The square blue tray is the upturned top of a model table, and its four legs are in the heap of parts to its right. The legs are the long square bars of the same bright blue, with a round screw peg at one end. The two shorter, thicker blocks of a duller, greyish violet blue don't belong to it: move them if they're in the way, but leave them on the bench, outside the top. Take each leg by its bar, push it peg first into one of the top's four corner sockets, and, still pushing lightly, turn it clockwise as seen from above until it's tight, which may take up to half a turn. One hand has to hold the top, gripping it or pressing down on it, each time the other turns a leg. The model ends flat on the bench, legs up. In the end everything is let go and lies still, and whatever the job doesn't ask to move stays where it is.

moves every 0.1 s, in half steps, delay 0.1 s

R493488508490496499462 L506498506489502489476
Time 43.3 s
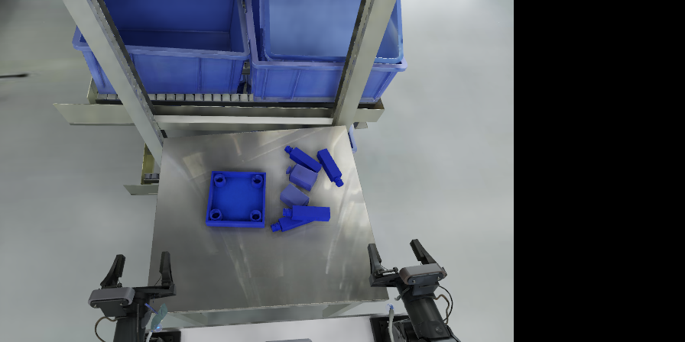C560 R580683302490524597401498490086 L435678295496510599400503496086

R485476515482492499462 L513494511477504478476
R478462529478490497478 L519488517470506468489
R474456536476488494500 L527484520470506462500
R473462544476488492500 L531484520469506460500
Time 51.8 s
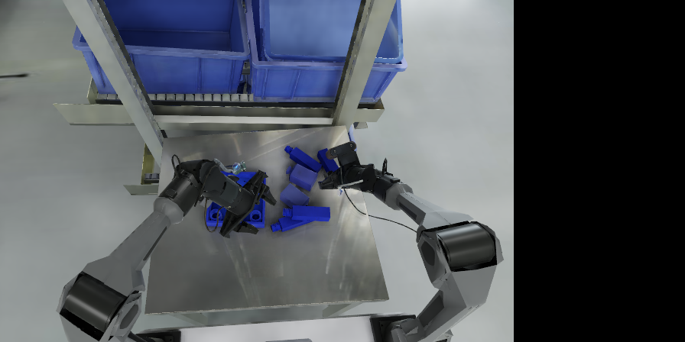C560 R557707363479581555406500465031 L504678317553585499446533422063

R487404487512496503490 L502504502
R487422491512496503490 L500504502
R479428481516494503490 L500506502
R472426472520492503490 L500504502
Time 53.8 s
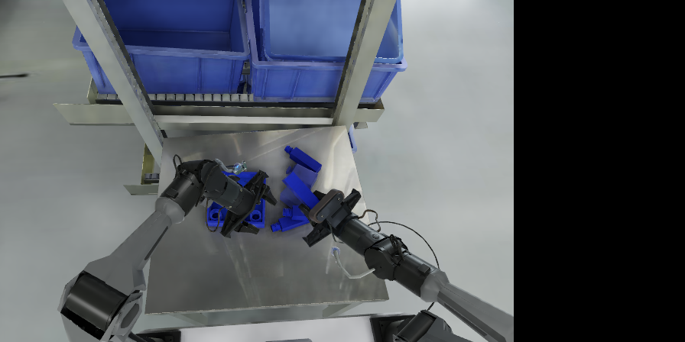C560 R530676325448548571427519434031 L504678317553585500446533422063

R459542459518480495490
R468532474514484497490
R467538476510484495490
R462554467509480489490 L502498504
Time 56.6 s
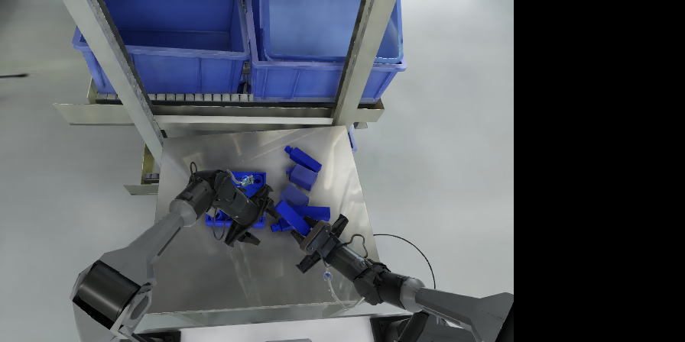C560 R527692317445548568432522430031 L504690313547588492441524423062

R500504500498506502490 L464442500506498500500
R492500497502502500490 L480442505508496495500
R486494497506496498490 L495452510507496490500
R474490492512484495490 L507460512507496490500
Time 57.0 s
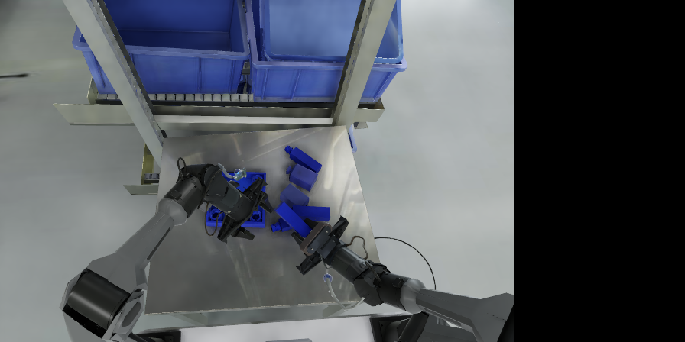C560 R527693315446550568431520430031 L501683315548588496443528423062

R465488488517478491490 L515460515505496488500
R459486487521474491490 L511468509503498490500
R459486487521474491490 L506478502501500492500
R468488494516482495490 L500488496
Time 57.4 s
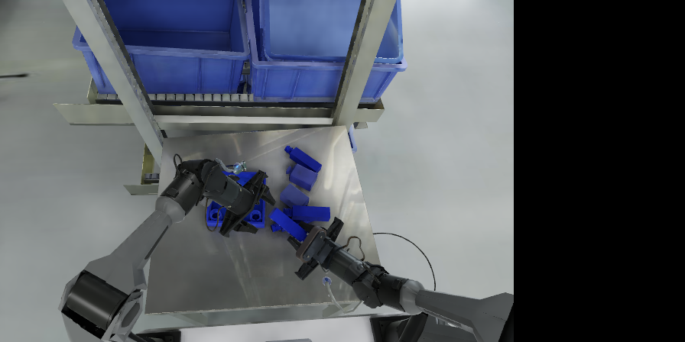C560 R524693313442550564439526425031 L503679317551586500446532423062

R478490501512490499490 L498490496
R484490505510494501490 L508506497
R486490507508496503490 L518520495
R486490507508496503490 L516518497
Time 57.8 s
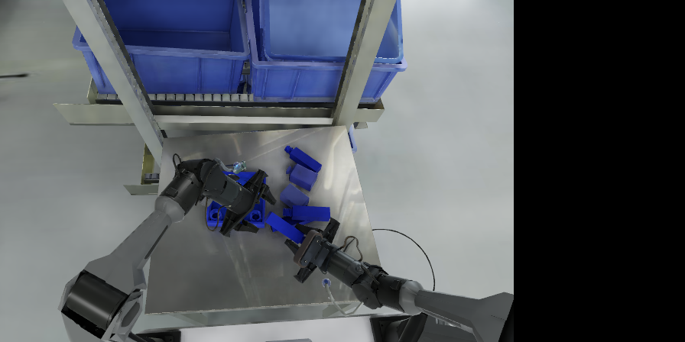C560 R522692312440549563444530423031 L504678318553585500446533422062

R486490507508498503490 L518526497
R490490507506498502490 L518530495
R494494506 L518530495
R496496502 L514522495
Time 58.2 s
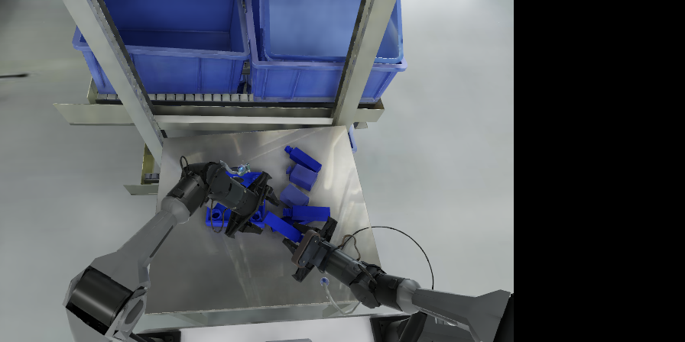C560 R521692312438547563445532423031 L506682318553585500447533422062

R500498502 L512520495
L510518495
L510520495
L512520495
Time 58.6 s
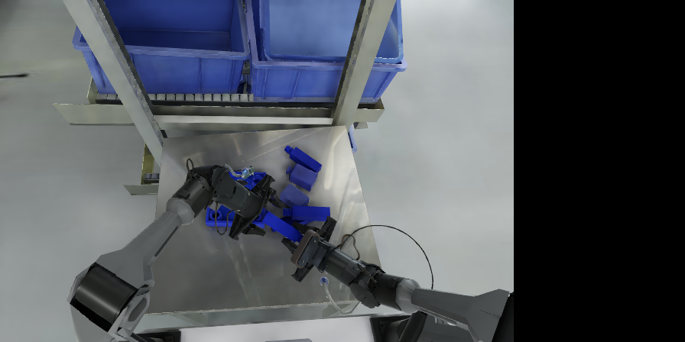C560 R520691312438547563446532423031 L508685318553585500447533422062

L512520495
L510518495
L506512494
L502508494
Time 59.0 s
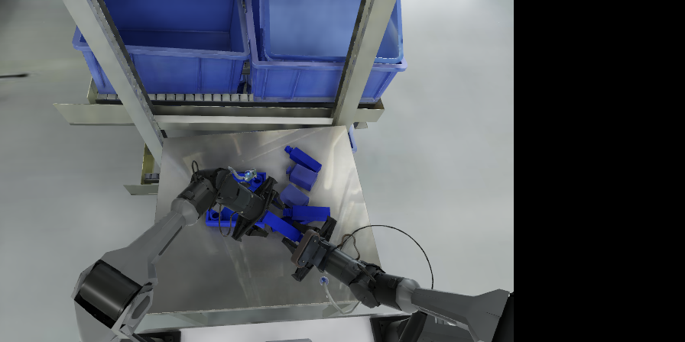C560 R520691312438547563445532423031 L509687318553585500447533422062

L502504494
L502504494
L502504494
L502504494
L500504496
hold
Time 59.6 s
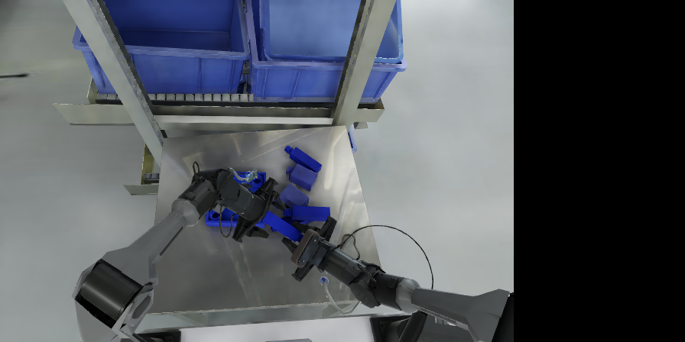C560 R520691312438547563445532423031 L510688317553585499446533422062

hold
hold
hold
L500500500500500500460
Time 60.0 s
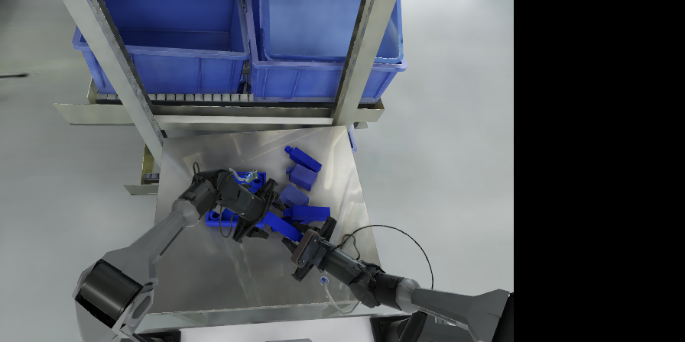C560 R520691312438547563445532423031 L510688317553585499446533422062

L500500500500500500460
L500500500500500500460
L500500500500500500471
L500500500500500500471
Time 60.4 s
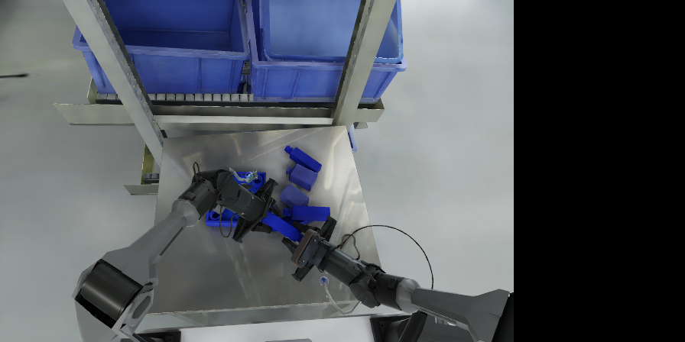C560 R520691312438547563445532423031 L510688317553585499446533422031

L500500500500500500471
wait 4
R500500500500500500520
R500500500500500500520
R500500500500500500516
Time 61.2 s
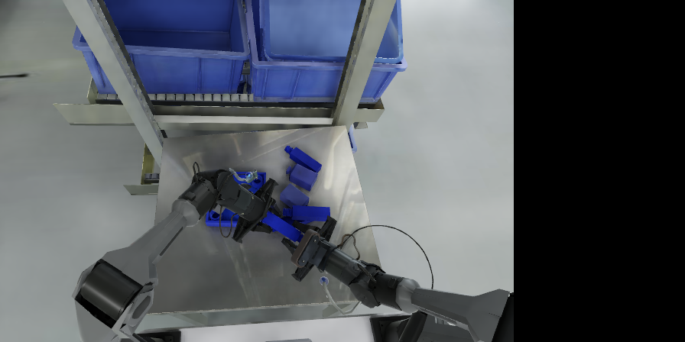C560 R520691312438547563445532423040 L510688317553585499446533422031

hold
hold
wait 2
R511492489
R521484479
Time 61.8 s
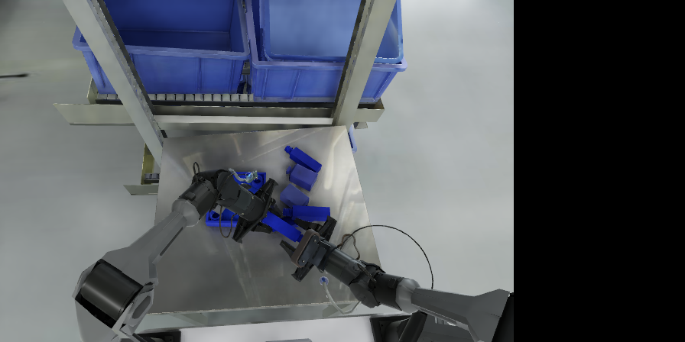C560 R520691312438546563445532423049 L510688317553585499446533422031

R524486475
R522496473
R507506482496496496500 L475484508510498507490
R495512492496494496500 L449470517519498511490
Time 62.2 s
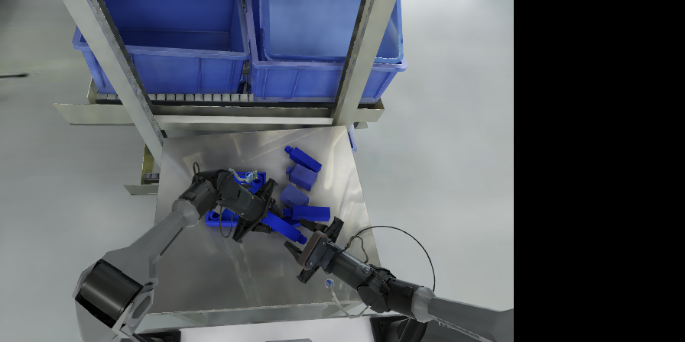C560 R523686310437544564444532424049 L510688317553585499446533422031

R488514495496494498500 L439464520521496513490
R476516506494492500500 L430460530527498520490
R463518516492490501500 L425464537530502526490
R455518521492486503500 L425466545534504534490
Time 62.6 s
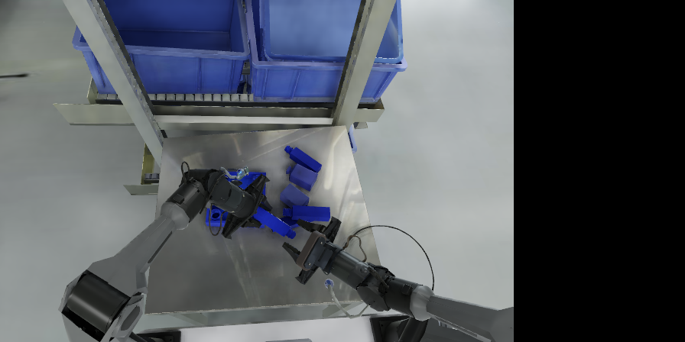C560 R521687310435545561446530421049 L502684320546588509443537427031

R450516523492484505500 L428466553536506536490
R450514523490484507500 L432466560536506538490
R449512521487484509500 L434468564535506540490
R451510521485484509500 L435470568533506542490
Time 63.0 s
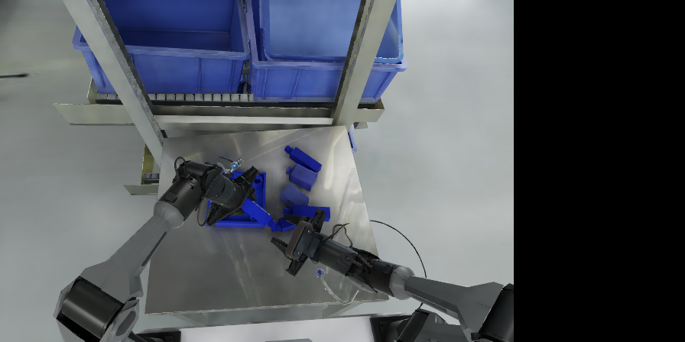C560 R513689315430547554452525416049 L492680327531593521433537436031

R451510521483482509500 L439474568533506544490
R453510521483480509500 L441480570531506546490
R453510521482480507500 L443482572531504548490
R455510521482480505500 L441482576531504550490
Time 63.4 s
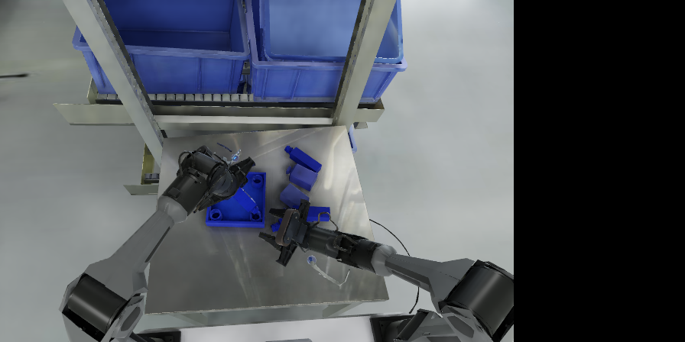C560 R505692319423548542461516409049 L484678336513593533423531444031

R455508521482480503500 L441478578531504552490
R457508521484480501500 L441474580531504552490
R461508521484482499500 L443472578531504550490
R475504516488488499500 L452472561525502540490
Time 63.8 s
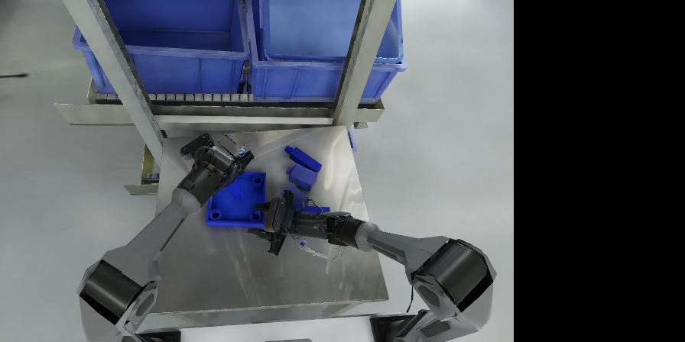C560 R496694323417550526474507404049 L478678346493590543416518449031

R479502517490490497500 L456472555524502538490
R479500517492490495500 L459470551524502536490
R479498519494492496500 L459468551524502534490
R485496517494498496500 L463466544522500529490
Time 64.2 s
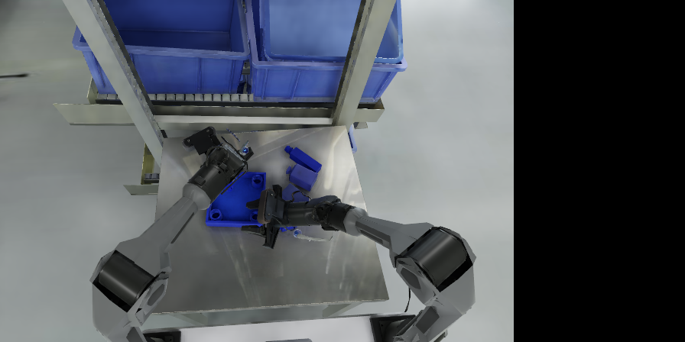C560 R492696324417553515484502401049 L475679352481586548413508451031

R489496517496500496500 L469468538519500523490
R491496519498502496500 L472470532519502519490
R489494521498502496500 L472474528517502517490
R488494523500502496500 L472476526517502517490
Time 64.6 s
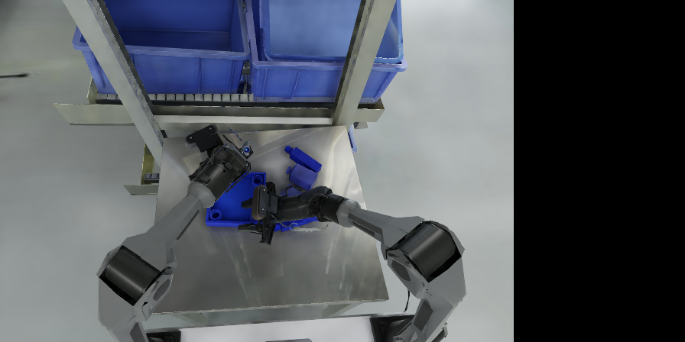C560 R489697325418557508490500400049 L473680354477584550413504452031

R488492523500502496500 L474478528517502517490
R491492521 L474478528517502519490
R495488520500506500500 L474478524515502519490
R497486518502508502500 L473478522515502517490
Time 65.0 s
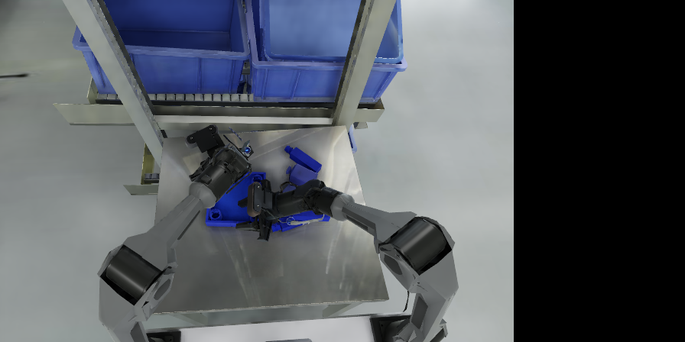C560 R487698327420559504495499400049 L473681355476583551413505452031

R499484518502510502500 L471478522513502517490
R499484518502512504500 L471476522513502517490
R499484520502512504500 L469474522513502517490
R501484518504512504500 L469472520513502517490
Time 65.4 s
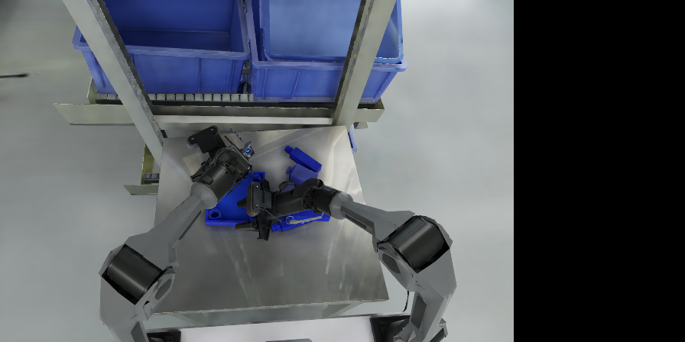C560 R487698326420560502496498400049 L474681355476582552412504452031

R501484518504512502500 L473472520513502515490
R501486514504510502500 L479476517511502513490
R501490508502506502500 L483480513509500509490
R500496502 L490484507506500504490
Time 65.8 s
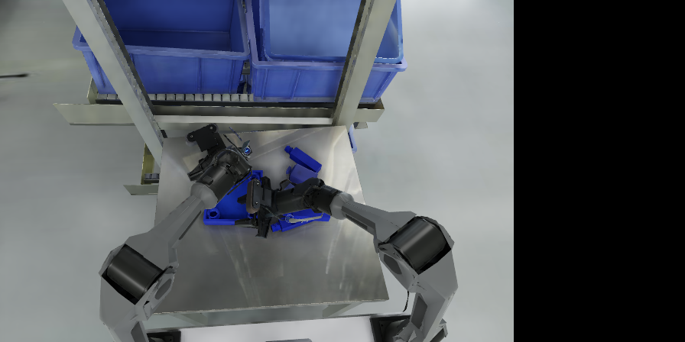C560 R487697329419559506492499400049 L471680357472579555412501453031

L496488504
L500492502
L502492500
L502492500
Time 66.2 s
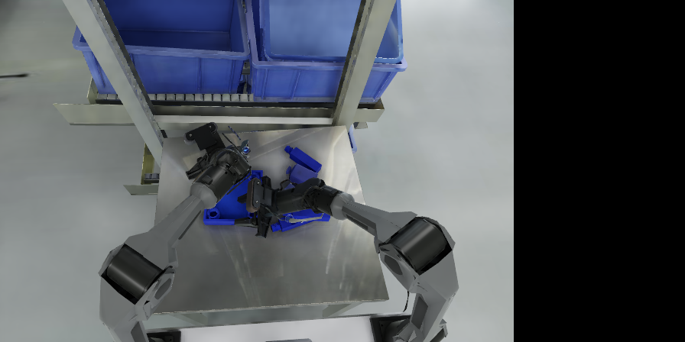C560 R487697329419558507491499400049 L470679358471578555412500453031

L500494500
L500496500
hold
hold
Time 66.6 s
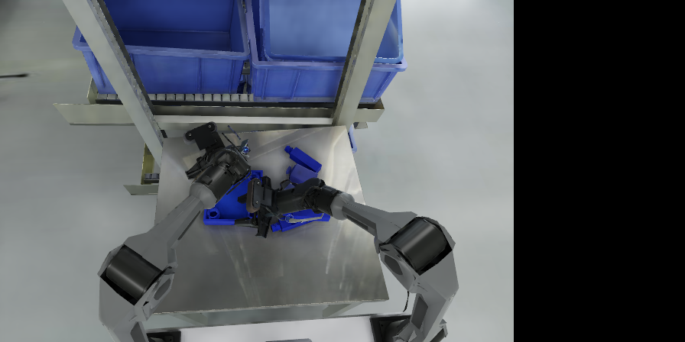C560 R487697329419558507491499400049 L470679358471578556412501453031

hold
R491502491500496500478 L494500502502500500490
R479506483500492498478 L490502501504500502490
R471510478500488498489 L488508501
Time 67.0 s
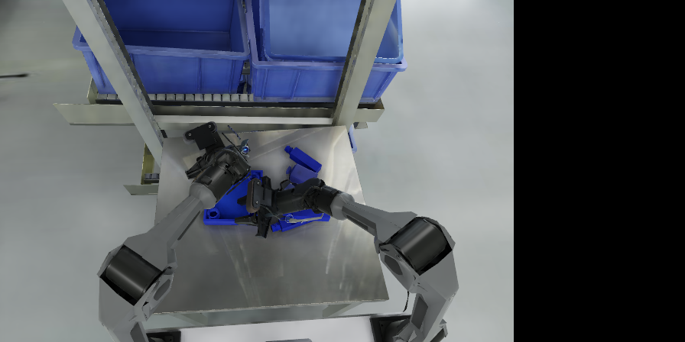C560 R487697329419558507491499400034 L470678358471577557412501453031

R467512478500488500500 L488516501
R477524484500490500500 L492524501
R487528491500494500500 L496526502
R490526495 L500526500
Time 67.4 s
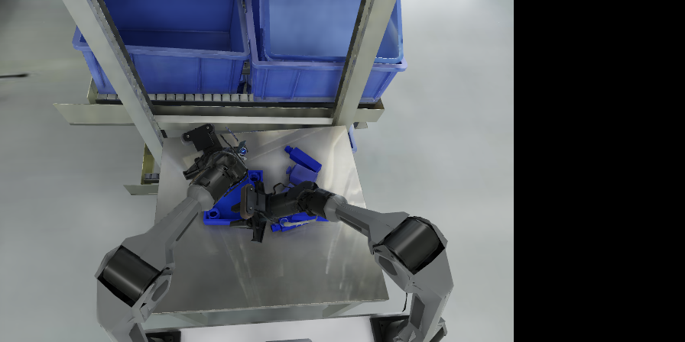C560 R483699325419559503496500400028 L468680358470576558412501453031

R492524495 L500526500
R494524496 L500526502
R496528496 L498528502
R498528494 L498530502
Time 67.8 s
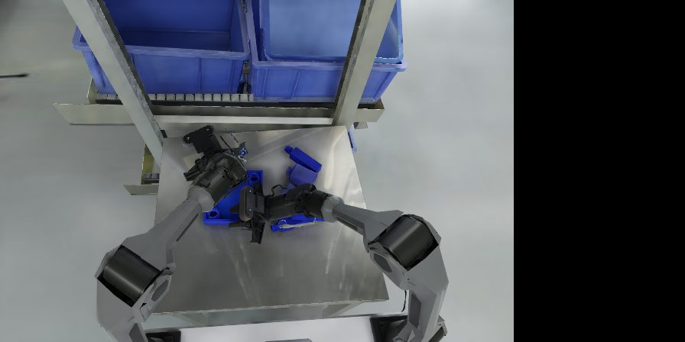C560 R482701326419558503497501400028 L468681359471576559412502453031

R498524494 L498532500
R498518494 L500528500
R496512494 L500526500
R496510494 L500522500
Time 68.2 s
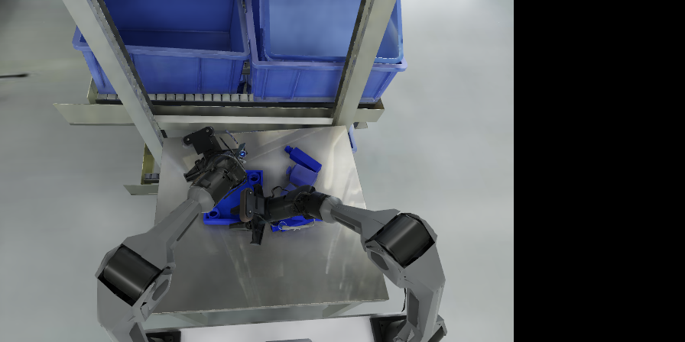C560 R482703326419558503497501400028 L468682359471575559412502453031

R497510492 L500520500
R497510492 L500520500
R498508494 L500518500
R498504496 L500514498
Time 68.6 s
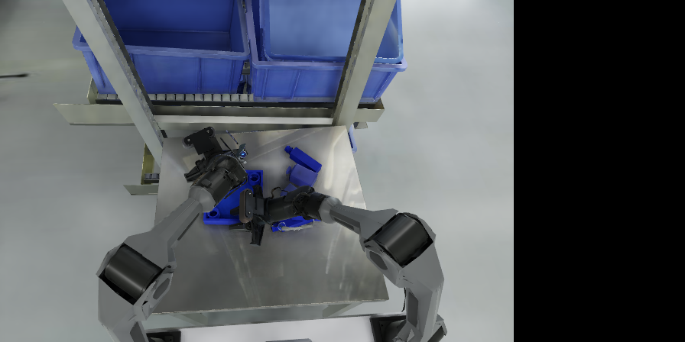C560 R482704325419559503497501400028 L468683359471576558412502453031

L500510498
L500510498
L500510498
L500508498
L500508498
L500508498
R500500498498498500472 L500520496
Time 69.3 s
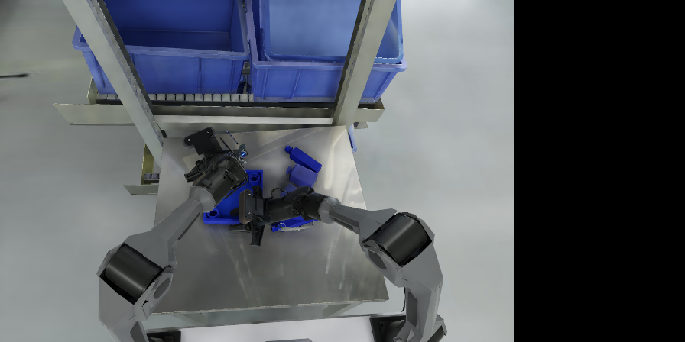C560 R482705325419559502497500400028 L468683359470576558412502453031

R500500498498498500472 L498532494
R500498500500500500488 L499542492
R500500496498498500495 L497546492
R500500496498498500495 L497548492
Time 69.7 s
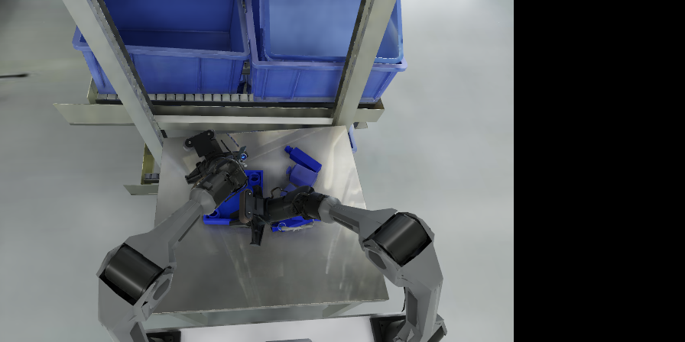C560 R482705325419559503497500400006 L468685359471574560411502454031

R500498496500498500495 L499548492
R500500496 L499546492494498500490
L499546492492498499490
L499546490490512499490
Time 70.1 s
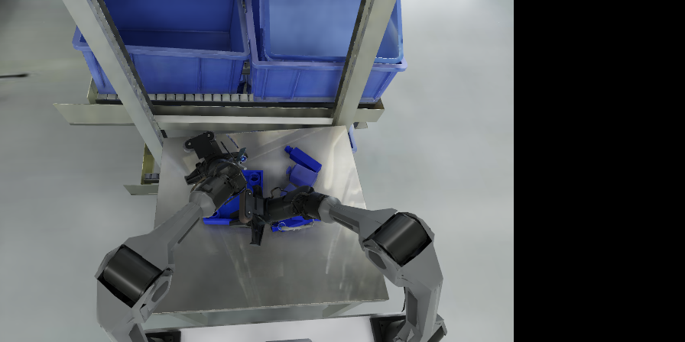C560 R482705325419559503497500400006 L468685359470572562411503455031

L499546490490528499490
L499546490490540499490
L499544490490544499490
L499540488490544499490
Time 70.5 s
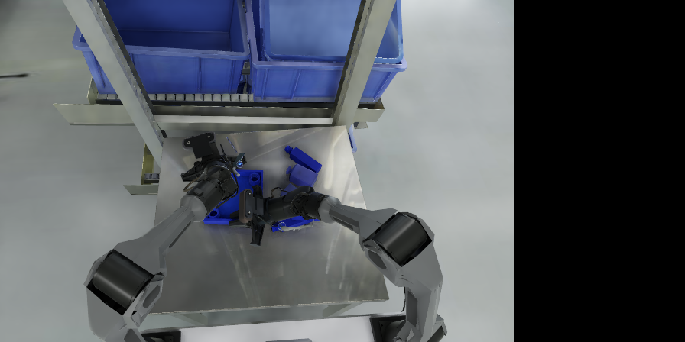C560 R482705325419559503497500400006 L468685360481571567404502472031

L499538490488542499490
L499536490488542501490
L499534490490542501490
L499532488490540501490
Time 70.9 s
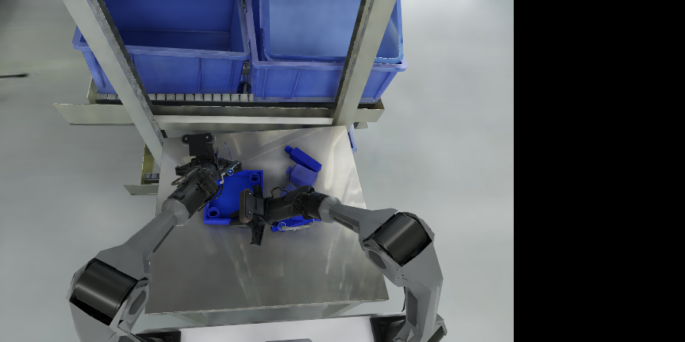C560 R482705325419559502497500400006 L469685360499572570400501498031

L499528490490540501490
L499528490490536501490
L499524490492536503490
L499524488492534503490
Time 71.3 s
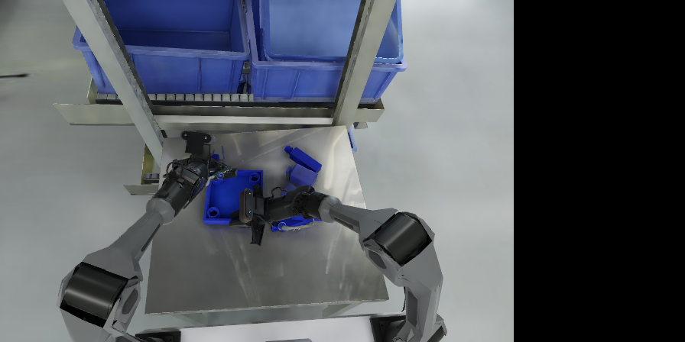C560 R482704326419559502497500400006 L470686361515572568402501520031

L499522488492536503490
L501524488492540503490
L501524488492544503490
L503522488492548503490
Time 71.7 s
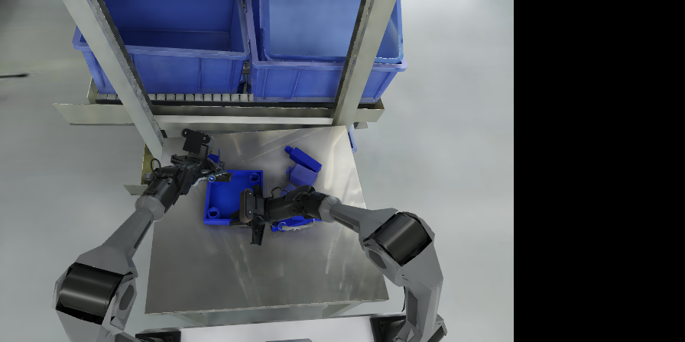C560 R482704325419559502498500400006 L470686360527573563408501538031

L505520488492552503490
L505520490494554504490
L507520490494556502490
L507518490496558502490
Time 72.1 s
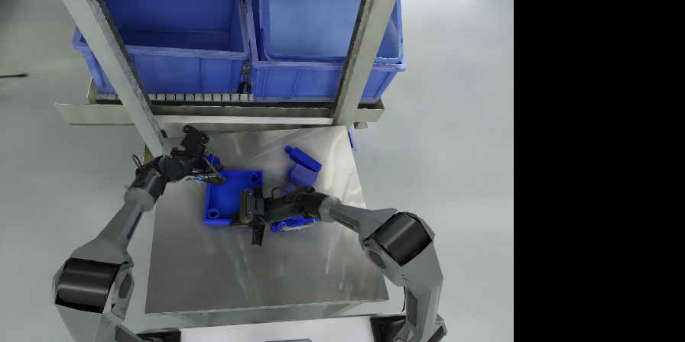C560 R482705325419559501498500400006 L470686359541574553420500560031

L507518492498558500490
L507518492498556500490
R500500504 L507516492498556498490
R500500504 L507516492498556498490
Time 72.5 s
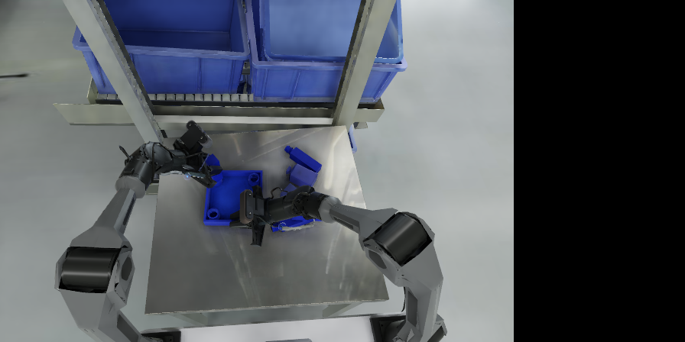C560 R482705325419559501499500400006 L471686359553576539441500580031

R500500504 L508516495500556498490
R500498504 L506514494500540496490
L506514496500524494490
L506514496500514494490
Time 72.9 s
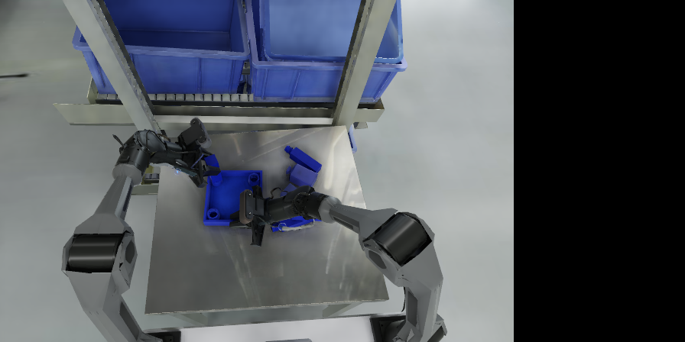C560 R482705325419559501499500400006 L471686358559576526460500592031

L506514496500512494490
L506514496500510494490
L506514498500510494490
L506514498500510494490
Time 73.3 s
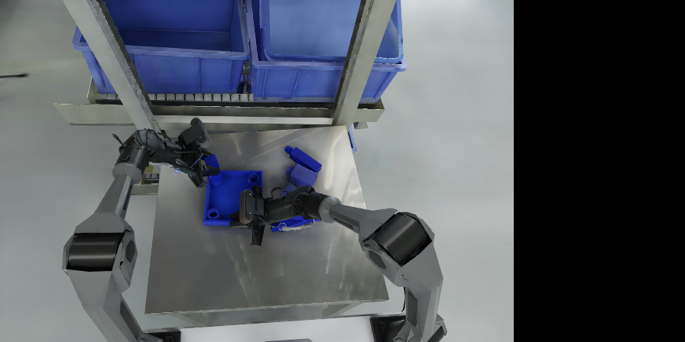C560 R482705325419559501498500400006 L471686358560576525462500592031

L506514498500508494490
L506514498500508494490
L506496500502504494533
L508480503502498494533
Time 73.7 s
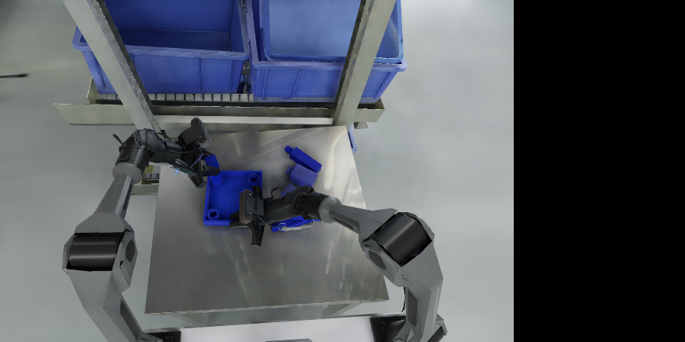C560 R482705325419559501498500400006 L470687358559577524462500593034

L508480505500482494526
L526456508501462482506
L531446510505452478500
L533442510510450477500
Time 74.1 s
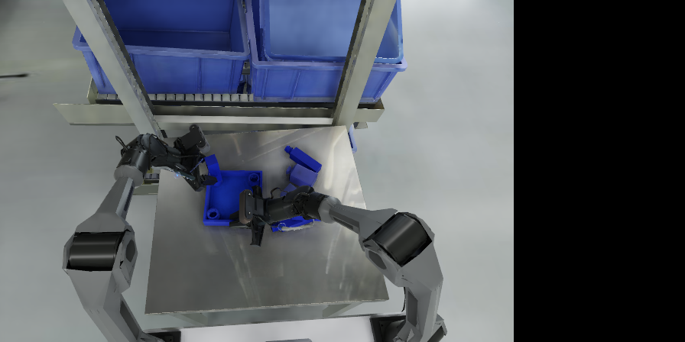C560 R482705325419559501498500400006 L466693358551582527453500588062

L531442510511450479500
L527444512511448479500
L525444514511448479500
L523446514511448481500
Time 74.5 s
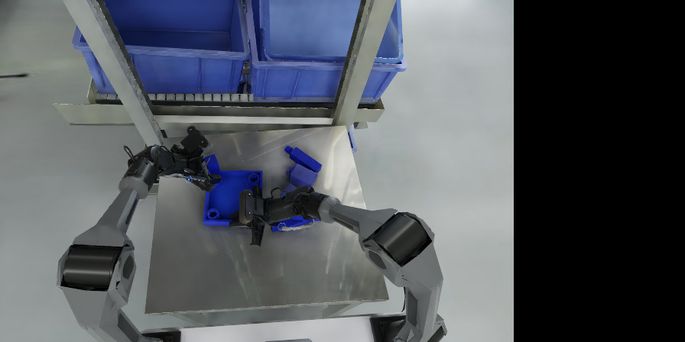C560 R482705325419559501498500400006 L467692358542581540432499574062

L521446515511448481500
L521448515513446481500
L519450515513448481500
L519450515515450481500
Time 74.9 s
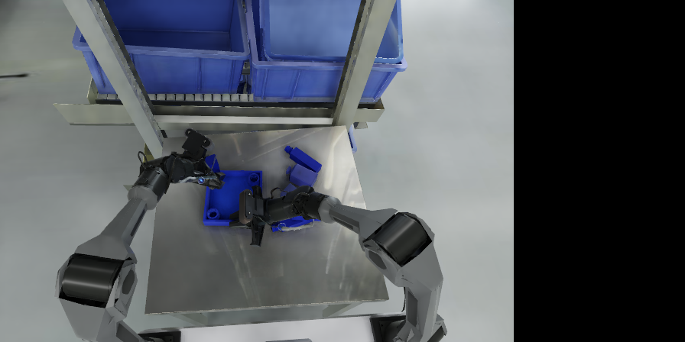C560 R482705325419559501498500400006 L467691358530581551415498553062

L517450515515452483500
L517448517515454483500
L517450515515456483500
L517450515515456483500
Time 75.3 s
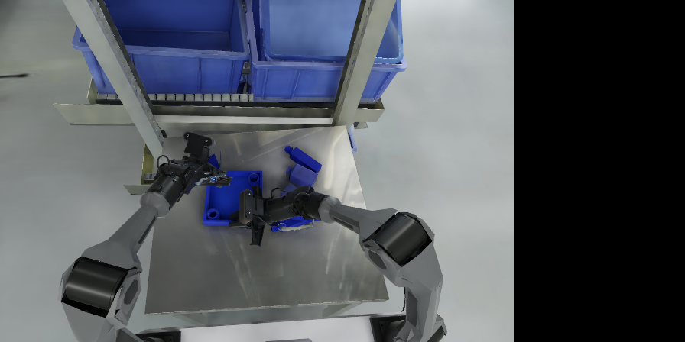C560 R482705325419559501498500400006 L467691358515581557404497529062

L517452513515456485500
L517456511513456485500
L515458509511454487500
L513462509509452487500
